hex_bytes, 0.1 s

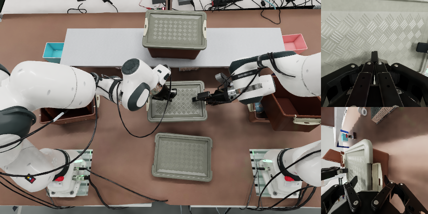R 166 938 345, -76 65 2, 65 76 1, 88. L 26 887 344, 41 91 0, 91 -41 2, 1. Camera 1036, -2 95 32, 100 3 0

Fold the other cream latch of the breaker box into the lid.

800800800800800800001800800800800800800FFF
